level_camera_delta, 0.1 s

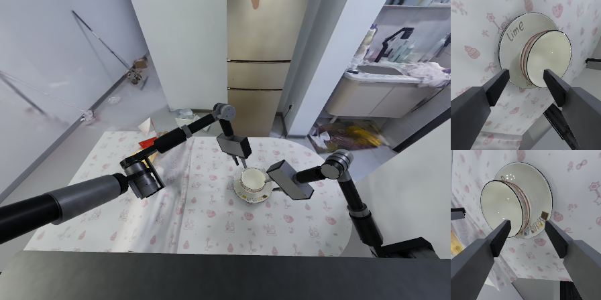R 194 632 305, -32 90 28, 69 43 -59, 44. L 69 628 414, 32 91 -27, 68 -42 -59, 44. Base. Camera 775, -1 78 63, 100 1 0

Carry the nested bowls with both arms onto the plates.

done
